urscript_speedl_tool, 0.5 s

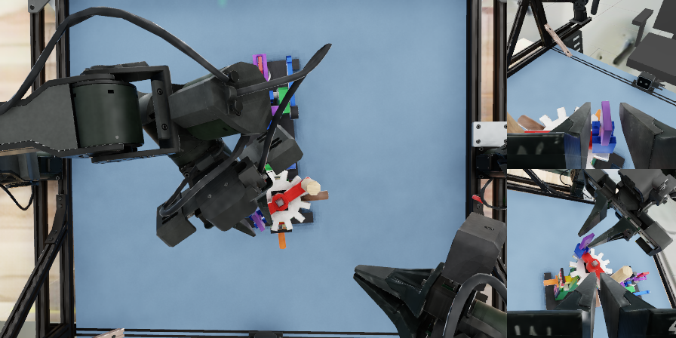R 106 327 -115, -74 61 29, 10 -32 94, 3. L -8 420 -78, 50 50 -71, -82 1 -57, 23. Camera 697, -3 100 -2, 100 3 0

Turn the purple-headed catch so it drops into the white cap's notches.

speedl(in_tool([0.000, 0.000, 0.000, 0.00, 0.00, 0.00]), a=5) # right
rq_move(246) # right
speedl(in_tool([0.000, 0.000, -0.001, 0.00, -0.01, -0.01]), a=5) # left
rq_move(255) # left
